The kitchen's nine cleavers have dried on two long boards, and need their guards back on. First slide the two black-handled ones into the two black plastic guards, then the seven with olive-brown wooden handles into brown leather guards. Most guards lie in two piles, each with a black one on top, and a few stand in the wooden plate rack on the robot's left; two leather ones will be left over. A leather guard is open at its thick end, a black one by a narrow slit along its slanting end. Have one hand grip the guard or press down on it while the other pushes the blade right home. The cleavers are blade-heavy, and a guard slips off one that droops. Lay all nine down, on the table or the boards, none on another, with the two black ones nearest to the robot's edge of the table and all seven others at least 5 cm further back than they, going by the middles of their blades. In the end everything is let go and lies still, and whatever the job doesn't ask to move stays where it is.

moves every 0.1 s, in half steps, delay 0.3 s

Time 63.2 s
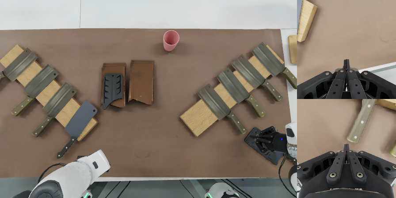C583 R617696230470595507550510586001e633592113 L451675208502600498598498478000e414597094

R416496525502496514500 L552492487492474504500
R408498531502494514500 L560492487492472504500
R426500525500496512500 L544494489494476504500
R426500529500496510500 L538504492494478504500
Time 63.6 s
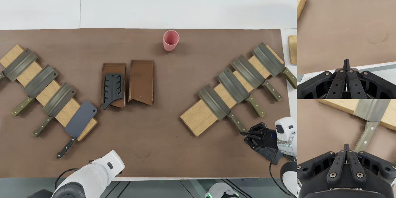C583 R605694234465593507547511588001e635592117 L463674205501600495599498488000e416596097

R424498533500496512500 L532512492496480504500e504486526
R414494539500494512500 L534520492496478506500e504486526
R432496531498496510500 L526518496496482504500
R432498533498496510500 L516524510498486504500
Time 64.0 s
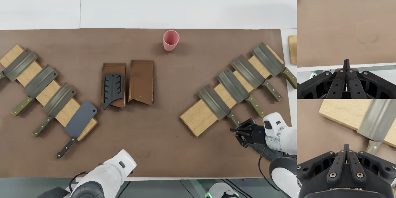C583 R591694238460592507543512590001e636590124 L472674203501600492600499498000e418594101

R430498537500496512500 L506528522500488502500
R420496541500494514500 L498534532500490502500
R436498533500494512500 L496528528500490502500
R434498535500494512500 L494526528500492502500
